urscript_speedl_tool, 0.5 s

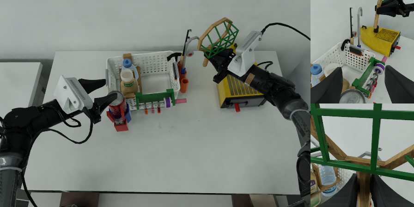R 152 578 452, -74 10 67, 67 -4 75, 14. L -144 550 314, 76 29 58, 61 0 -80, 49. Camera 854, -2 90 44, 100 3 0

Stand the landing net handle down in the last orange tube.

speedl(in_tool([-0.003, -0.077, 0.041, 0.23, 0.02, -0.03]), a=5) # right
rq_move(255) # right
speedl(in_tool([0.000, 0.000, 0.000, 0.00, 0.00, 0.00]), a=5) # left
rq_move(115) # left
